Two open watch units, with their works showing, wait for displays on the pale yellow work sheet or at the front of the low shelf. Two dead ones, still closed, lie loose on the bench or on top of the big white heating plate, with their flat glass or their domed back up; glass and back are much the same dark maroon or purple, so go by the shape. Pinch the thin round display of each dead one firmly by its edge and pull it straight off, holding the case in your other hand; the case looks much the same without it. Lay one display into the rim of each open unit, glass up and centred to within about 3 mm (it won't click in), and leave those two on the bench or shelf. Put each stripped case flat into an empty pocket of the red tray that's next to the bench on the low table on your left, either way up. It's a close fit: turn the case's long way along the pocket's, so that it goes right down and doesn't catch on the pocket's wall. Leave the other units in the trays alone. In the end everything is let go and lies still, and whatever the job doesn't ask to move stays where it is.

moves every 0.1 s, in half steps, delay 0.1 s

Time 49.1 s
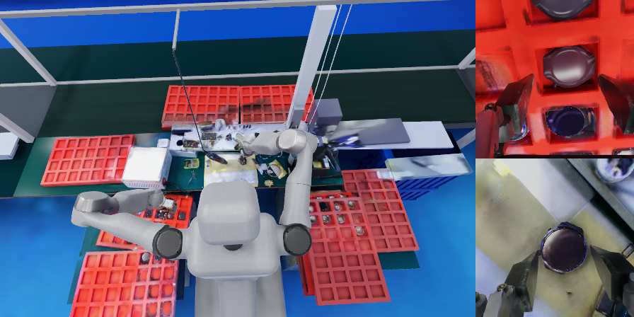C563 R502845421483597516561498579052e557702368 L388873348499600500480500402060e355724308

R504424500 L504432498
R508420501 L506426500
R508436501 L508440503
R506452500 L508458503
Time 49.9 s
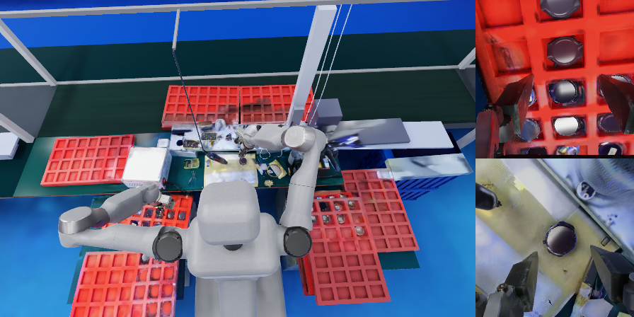C563 R503828421482597516562498579052e560691364 L388857348499600500480500402060e352722293

L502502496
L502502496
hold
hold
hold
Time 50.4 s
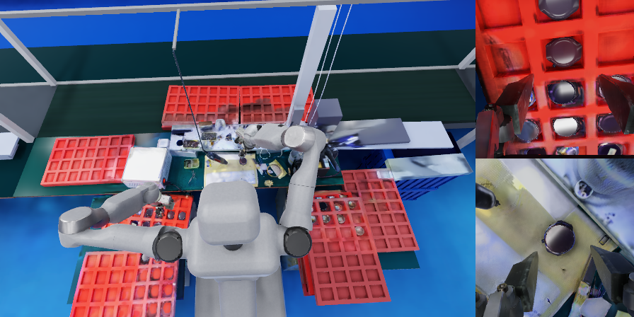C563 R503828421482597516562499578052e559690363 L389857348500600500480500402060e352722293

hold
hold
hold
hold
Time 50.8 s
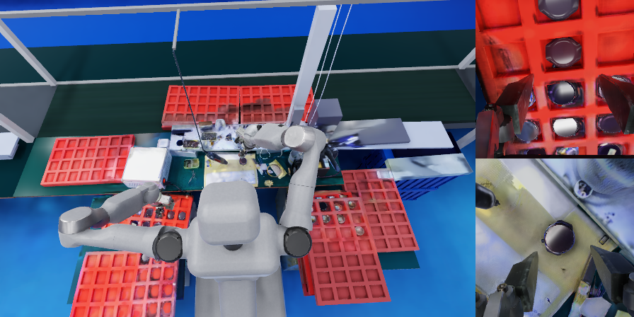C563 R503828421482597516562499578052e559690363 L389857348500600500480500402060e352722293

hold
hold
hold
hold
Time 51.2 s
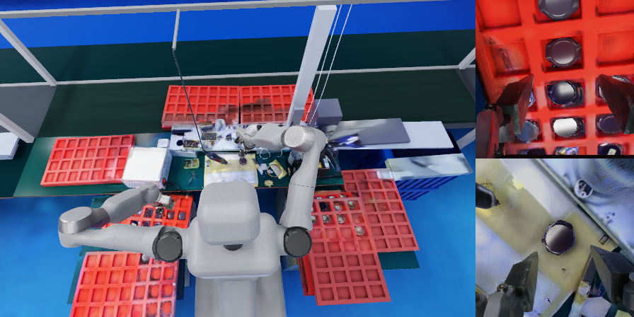C563 R503828421482597516562499578052e559690363 L389857348500600500480500402060e352722293

hold
hold
hold
hold
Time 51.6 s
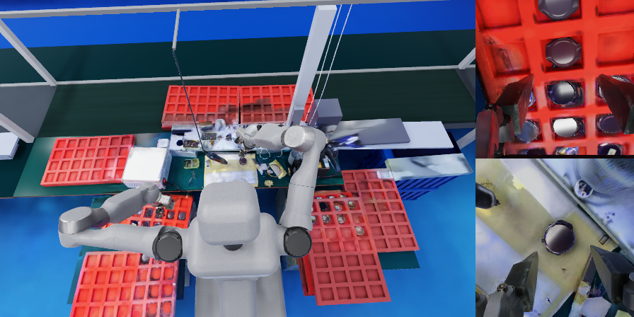C563 R503828421482597516562499578052e559690363 L389857348500600500480500402060e352722293

done
